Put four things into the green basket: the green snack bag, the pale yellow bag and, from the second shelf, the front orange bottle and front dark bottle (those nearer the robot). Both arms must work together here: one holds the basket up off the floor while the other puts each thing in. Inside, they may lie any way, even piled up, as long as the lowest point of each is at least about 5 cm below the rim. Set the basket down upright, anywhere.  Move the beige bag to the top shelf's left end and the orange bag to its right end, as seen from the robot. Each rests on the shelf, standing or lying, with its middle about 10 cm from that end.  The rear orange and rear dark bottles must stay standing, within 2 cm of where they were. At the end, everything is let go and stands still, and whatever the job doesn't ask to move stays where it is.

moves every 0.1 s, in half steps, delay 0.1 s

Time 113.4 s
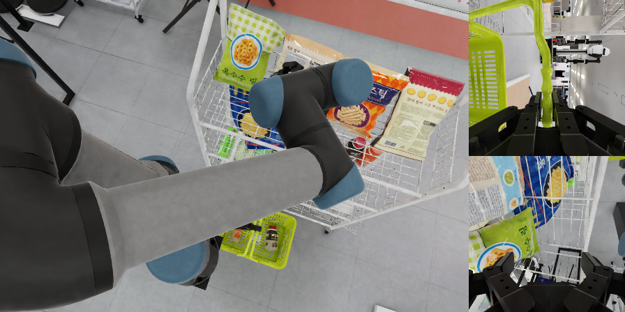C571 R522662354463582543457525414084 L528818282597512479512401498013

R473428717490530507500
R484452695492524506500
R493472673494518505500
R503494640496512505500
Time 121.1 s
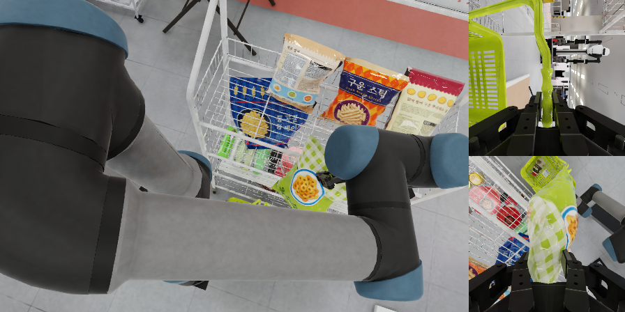C571 R558668297472594522412484455034 L528818282597512479512401498013

R556716412501552511490
R544726432504550512490
R535734446506548512490
R527738457509546513490
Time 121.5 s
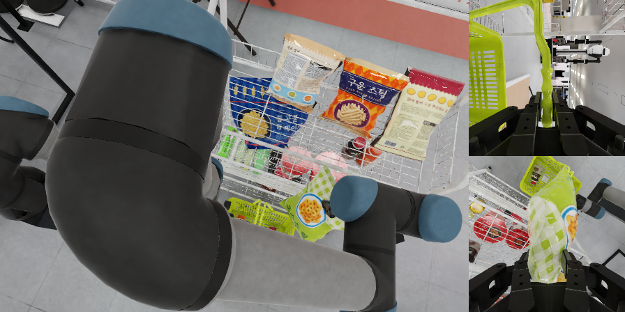C571 R567693285474593527405481475034 L528818282597512479512401498013

R524740463509544513490
R516740467510544511490
R513742468510542511490
R507742469507542510490
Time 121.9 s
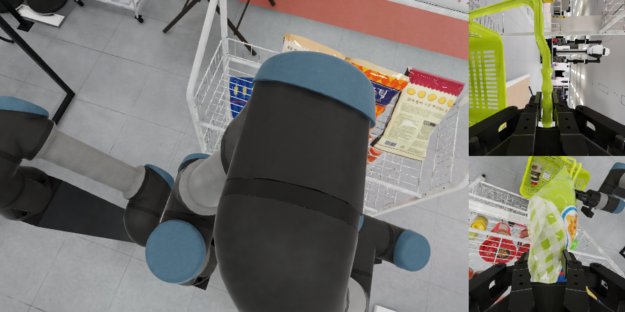C571 R571721280476591535403477493034 L528818282597512479512401498013

R502742470506542508490
R496742471505542506490
R491742471503542505490
R484742470502540504490
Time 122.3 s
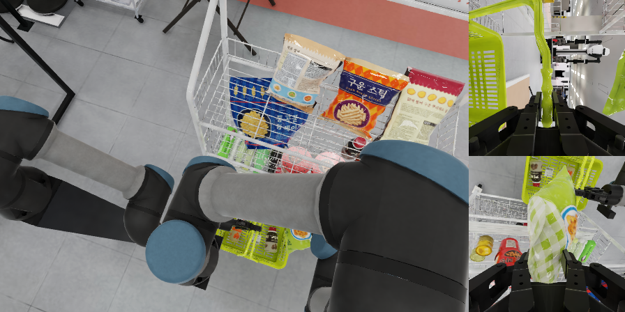C571 R573746276480589541403475507034 L528818282597512479512401498013

R480742470502540504490
R474742471499538503490
R468740474499538503490
R461724482497532504490
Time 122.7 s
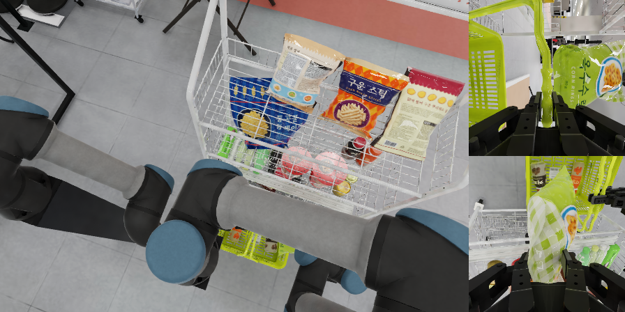C571 R572778271487589544407474525034 L528818282597512479512401498013

R454710490498528505490
R445690502499520507490
R438676510501514511490
R434666516500510513490
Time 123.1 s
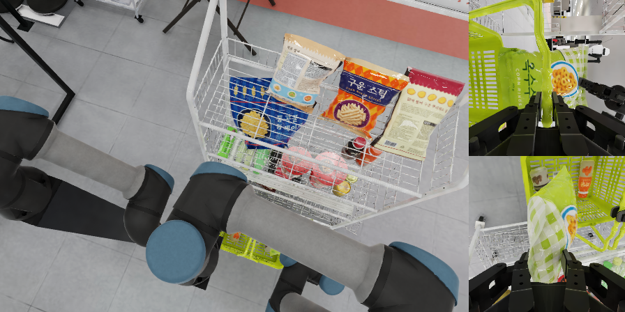C571 R568804269491589545411473536034 L528818282597512479512401498013

R430660521500506513490
R434644521500506513490
R436630520500504513490
R442618519501504511490
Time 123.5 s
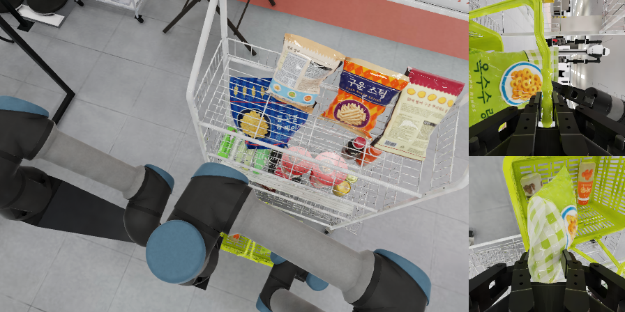C571 R561823271488588545413468539034 L528818282597512479512401498013

R444610518501504511490
R446606517501502511490
R447604516500502509490
R447604516500502509490
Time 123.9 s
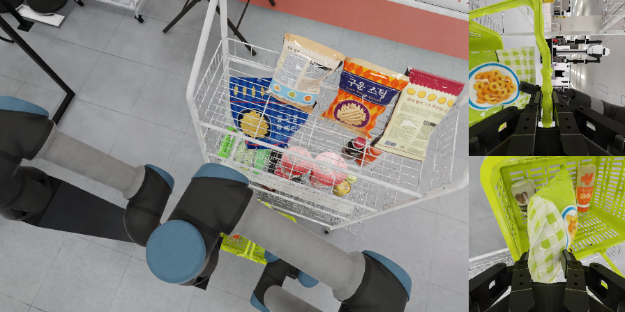C571 R555836272485588545415465540034 L528818282597512479512401498013

R447602516500502509490
R452594516500502509490
R454586515502502508490
R464562512501502506490
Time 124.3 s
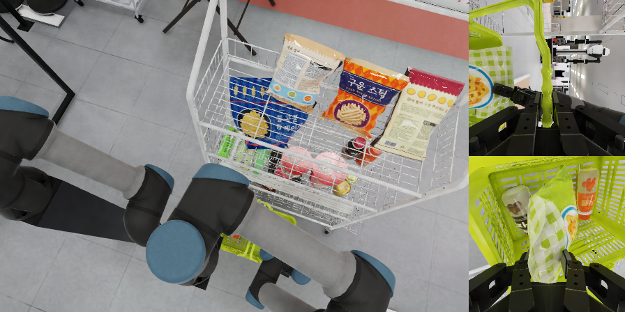C571 R550848273483587545416463540034 L528818282597512479512401498013

R472542510
R480524508
R484514508
R488508506
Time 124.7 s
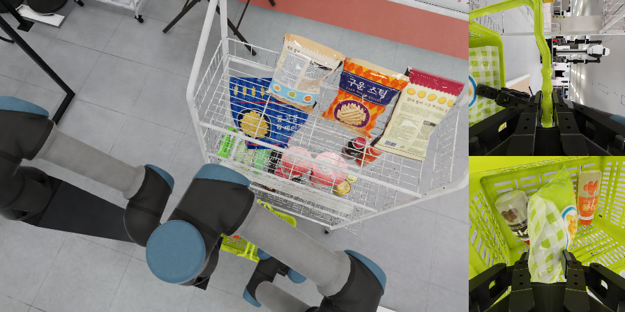C571 R548854274482587546417461541034 L528818282597512479512401498013

R489504506
R491502505
R493500504
R493500504
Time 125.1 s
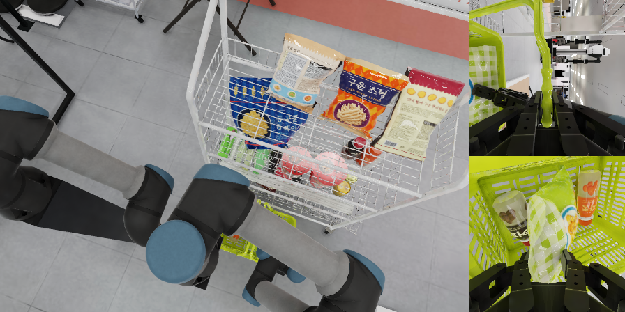C571 R547854274482587546417461541034 L528818282597512479512401498013

R493500504
R493500504
R496500505
R497500504
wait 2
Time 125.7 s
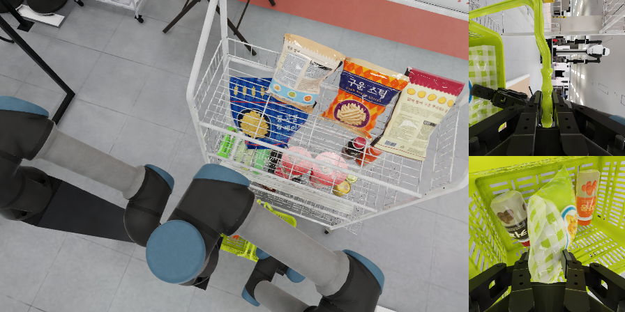C571 R546855275481587546418461541034 L528818282597512479512401498013

hold
R498500501500500500525
R500500500500500500525
R500500500500500500525
R500500500500500500525
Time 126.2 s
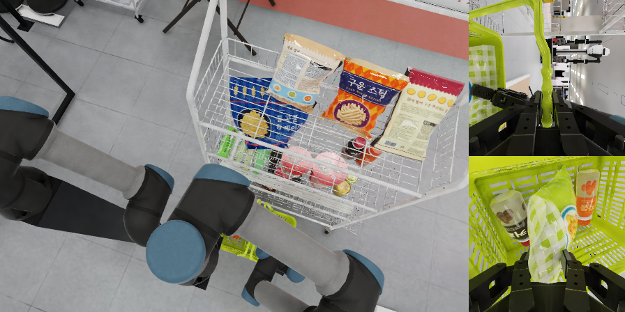C571 R546855275481587546418461541035 L528818282597512479512401498013

R500500500500500500522
R500500500500500500509
hold
hold
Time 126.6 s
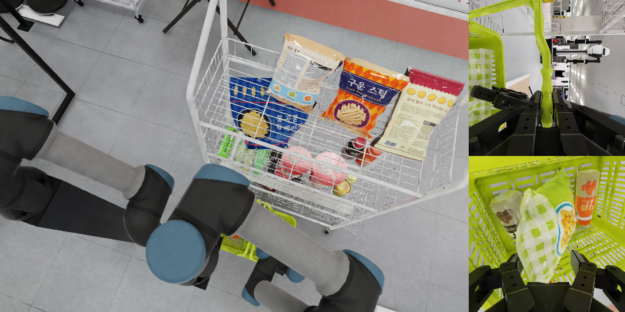C571 R546855275481587546418461541059 L528818282597512479512401498013

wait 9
R504480491
R509462482
R516428467
R527400452499498498500
R538364451497494495500
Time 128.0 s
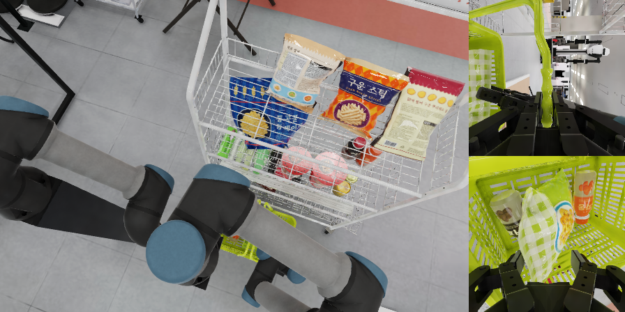C571 R546852274481587546418460541060 L528818282597512479512401498013

R547336455497490490500
R555310462494484485506
R561292470493480481506
R566282475492478480509
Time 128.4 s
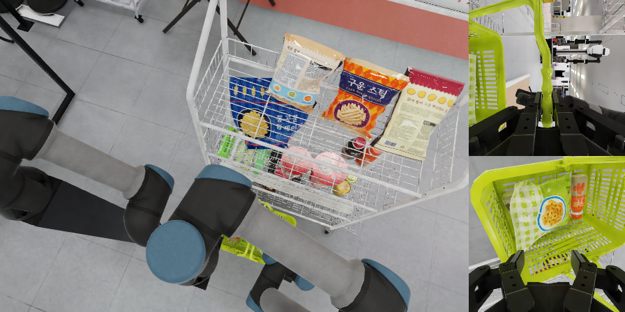C571 R551833269482588545415463538060 L528818282597512479512401498013

R569276480492478480509
R568272483491476478508
R570272486491476478506
R570270491490474476507
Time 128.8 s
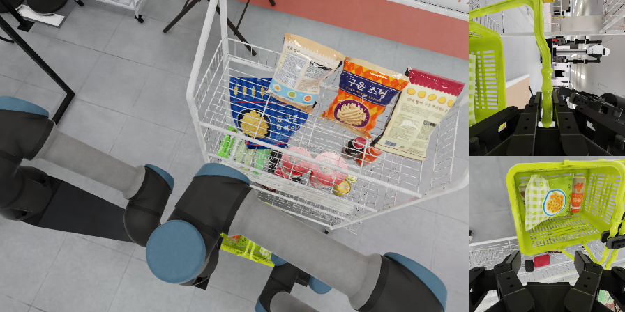C571 R559806266485590540410471531068 L528818282597512479512401498013

R570272495487472475507
R572272503486470473508
R573274510485468472507
R575274518484464470508
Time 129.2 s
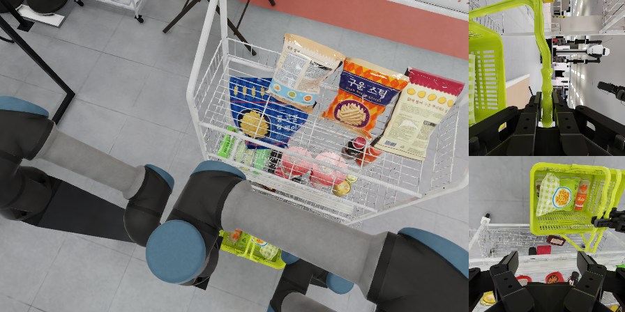C571 R567779265490593535404482522075 L528818282597512479512401498013

R578276525483462468507
R581278535482458466507
R583280543482456465506
R586282552480452461500
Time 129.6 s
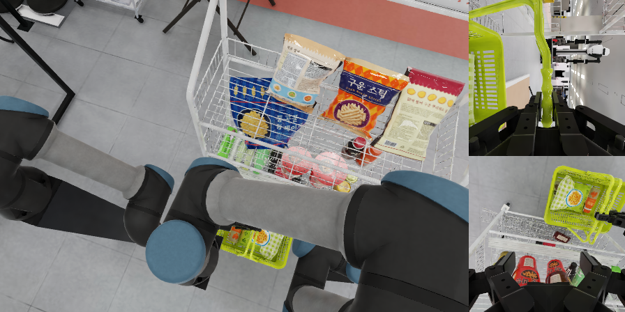C571 R577753268497596527400495508082 L528818282597512479512401498013

R586284561477450460500
R589288571475446457500
R591292579474444455500
R596296590472440451500
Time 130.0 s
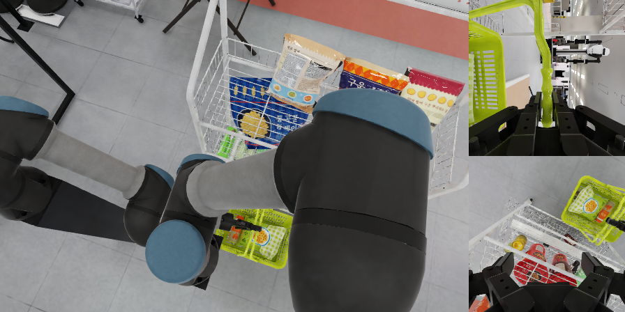C571 R587728275508598519401511487085 L528818282597512479512401498013

R598300598470438450500
R601306608469434449500
R603310616468434447500
R605314624467432445500
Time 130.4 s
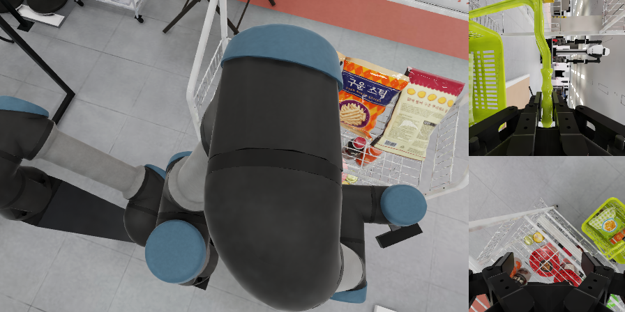C571 R599705286523597512412526460085 L528818282597512479512401498013

R605316628466430443500
R607322636466430443500
R606326643466430443500
R607346658466434448500
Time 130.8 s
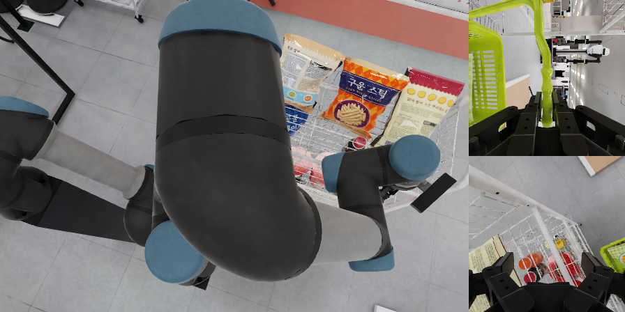C571 R611684301542591508435536433085 L528818282597512479512401498013

R607366672466438452500
R607400688466444461500
R605428698467450467500
R599456699471458475500
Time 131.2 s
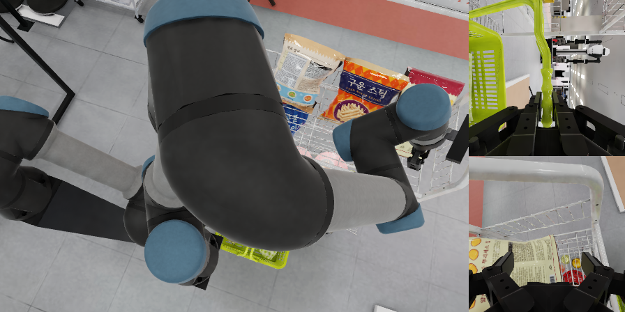C571 R622669318555583509459536416085 L528818282597512479512401498013

R591478696474464480500
R575496675481474485500
R562508655486480489500
R549514625492488493500
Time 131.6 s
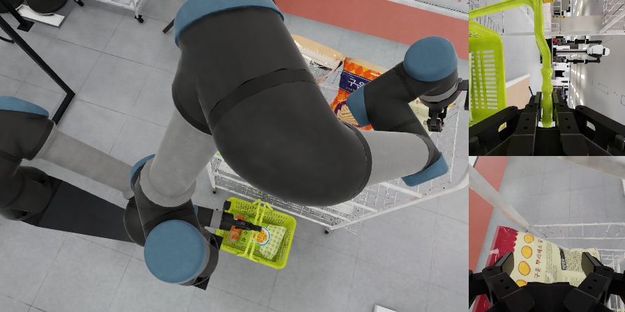C571 R634665341562578509478529407085 L528818282597512479512401498013

R537518602494492497500
R525514570
R516508544
R508504525
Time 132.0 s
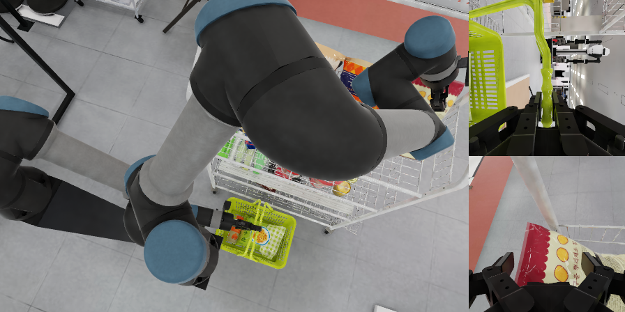C571 R640667356563577510484525405085 L528818282597512479512401498013

R505500513
R503498505
hold
hold
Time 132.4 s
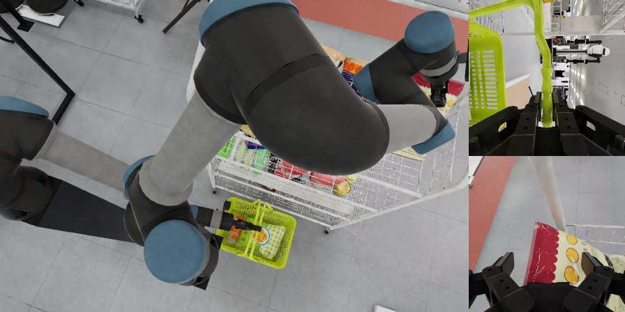C571 R641668359563577510484525404085 L528818282597512479512401498013

R500500496
R498500496
R498500496
R498500496
R498500496
R498500496
R498500496
hold
R501496497
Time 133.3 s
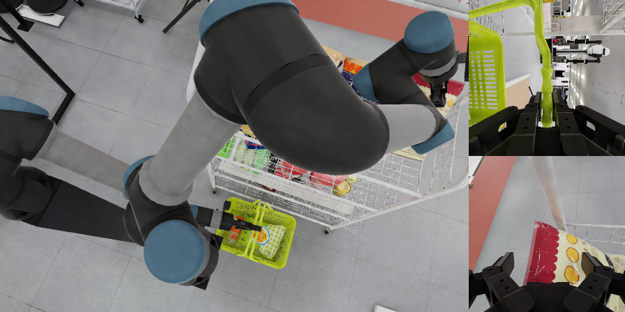C571 R641668359563577509484525404085 L528818282597512479512401498013

R501496497
R502494499
R502494499
R502494499
R502496499
R502496499
R502496499
R502496499
R502496499
R502500499495494498500
R503504501490488498500
R503510501481480499500
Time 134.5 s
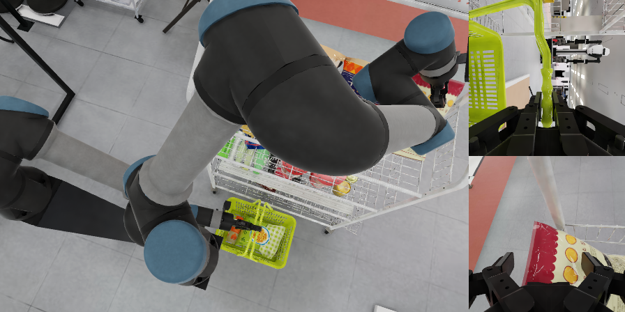C571 R641668359563577510485524404085 L528818282597512479512401498013

R503514501474474498500
R503520501470470498500
R503524501468468499500
R502526504467466497500
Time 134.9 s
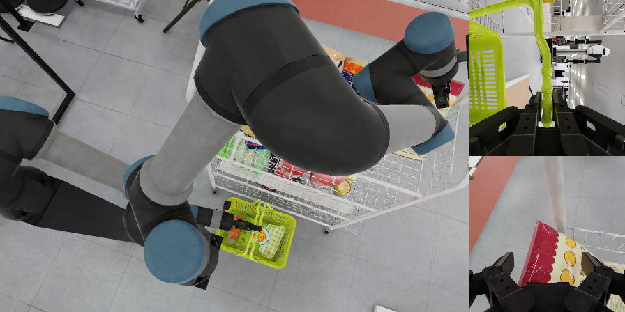C571 R641668358563577509493517402085 L528818282597512479512401498013

R501528506467466497500
R501526506470468498500
R499524507472472499500
R499520507479478499500
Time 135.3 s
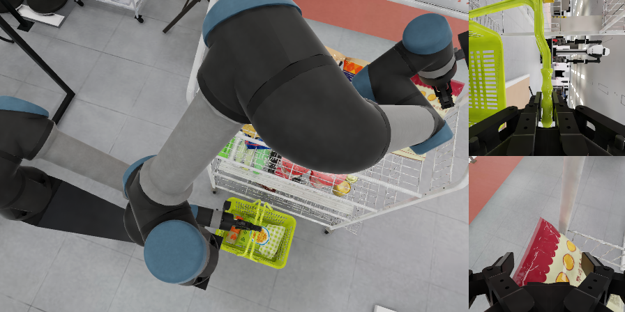C571 R642670358563577507508503400085 L528818282597512479512401498013

R498518505487486500500
R492514493490496503500
R486510482494502505500
R476500467498512510500
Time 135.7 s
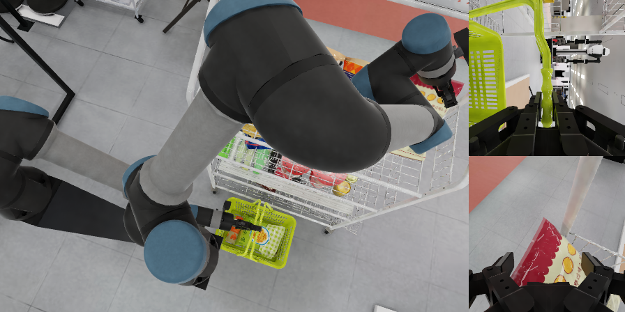C571 R642670358564577506514497401085 L528818282597512479512401498013

R469492458501518515500
R461482446508526523500
R456476437512532528500
R453474432517534532500
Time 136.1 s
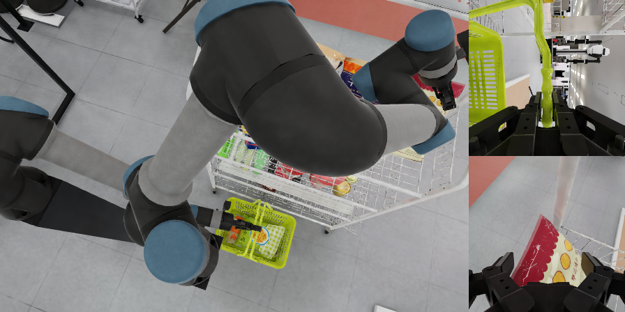C571 R639668354560580504508498400085 L528818282597512479512401498013

R451474427518536535500
R450476425519536537500
R450478425519536537500
R453480432516534539494
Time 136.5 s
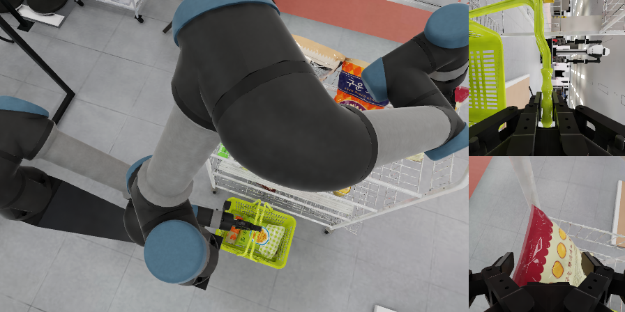C571 R634664346550587503493507400085 L528818282597512479512401498013

R458482441511530539494
R467484454502526539485
R475482465497522538485
R482482473493518538480
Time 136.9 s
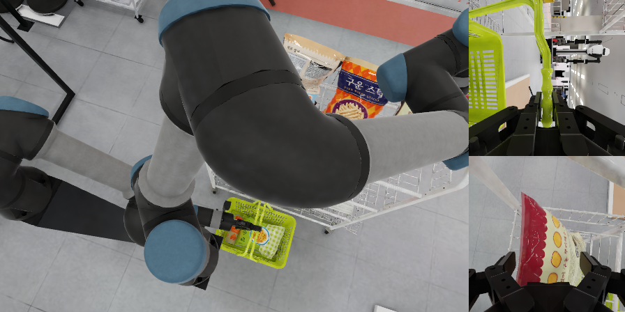C571 R629661339535594502479509403080 L528818282597512479512401498013

R484480479490516537482
R486482482489514535479
R486484482487514536482
R488488486488512533483
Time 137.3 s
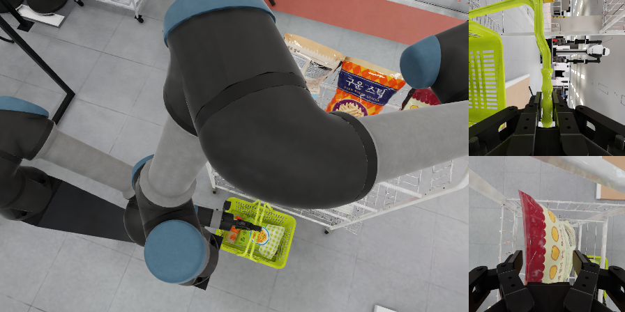C571 R626658336521598496472502404062 L528818282597512479512401498013

R491492487491512530486
R494494492493508522460
R497496495496506513460
R499498498497504508460
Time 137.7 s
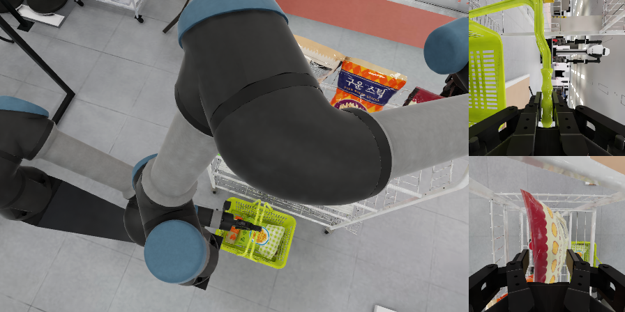C571 R625656334509599492467495406047 L528818282597512479512401498013

R502500499498502505460
R502502499499500503464
R502504499499500503477
R502506499498500501480
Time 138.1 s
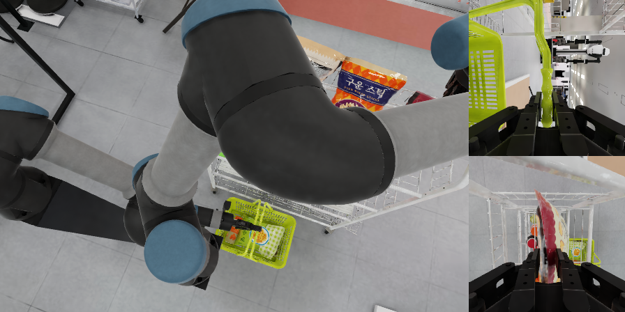C571 R625655334506599491466494406020 L528818282597512479512401498013

R503506501498500501481
R503506501498500501481
R501506502
R501508502
R501508502
R501508502
R501508502
R501508502
R501508502
R501506502
R499504503
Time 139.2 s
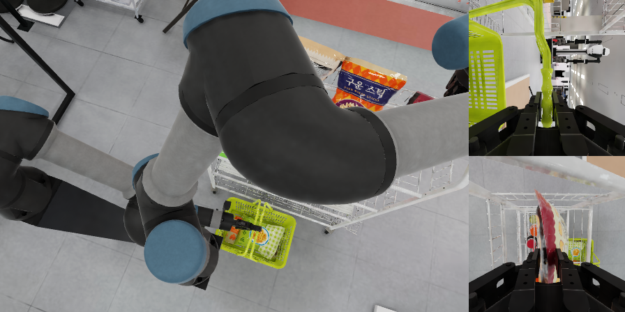C571 R625655334506599490466493406019 L528818282597512479512401498013

R498504501
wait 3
R486486498
R472470499
R446450478
R422436459
R391430421501504502490
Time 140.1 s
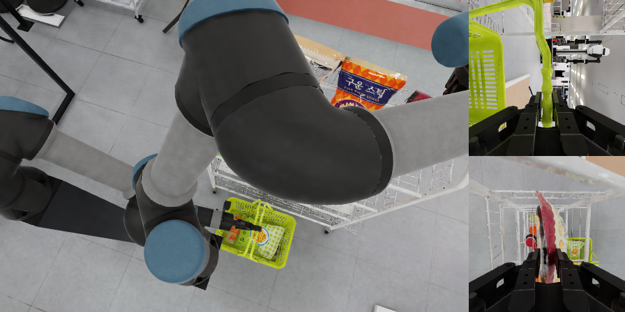C571 R623653333506599490466492406019 L528818282597512479512401498013

R369430388499508503490
R354438357497518506490
R345448340494528510490
R341460328491536514490
